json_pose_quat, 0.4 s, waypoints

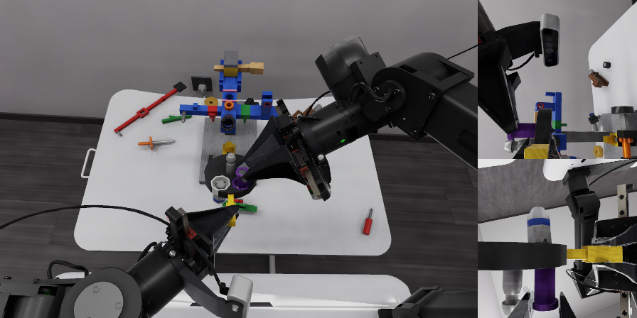R 194 -22 318, -29 85 -44, -95 -19 25, 18. L 134 0 297, 69 -69 -19, -27 -1 -96, 13. Camera 0 -1 700, 48 -2 -88, 1 -100 3
{"right": {"position": [0.194, -0.022, 0.318], "rotation": [0.242, -0.614, 0.587, 0.469], "gripper": 0.018}, "left": {"position": [0.134, 0.000, 0.297], "rotation": [0.184, -0.364, 0.679, -0.610], "gripper": 0.013}}

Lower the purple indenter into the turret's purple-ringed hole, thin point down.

{"right": {"position": [0.192, -0.022, 0.306], "rotation": [0.244, -0.616, 0.587, 0.465], "gripper": 0.000}, "left": {"gripper": 0.000}}
